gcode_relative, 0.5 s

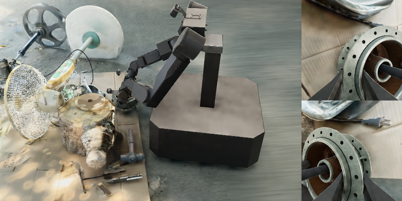R 542 -227 128, 25 48 -84, 1 -87 -49, 30. L 540 -79 128, 26 -40 -88, -1 -91 41, 32. Base. Camera 47 1691 1386, 14 -81 -56, -99 -17 0

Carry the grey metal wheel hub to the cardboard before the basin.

T1 G91 G1 X0.0 Y1.1 Z0.9 A0.1 B0.0 C0.1 S0.0
T2 G91 G1 X-0.2 Y0.6 Z-0.1 A0.2 B0.0 C0.0 S0.0
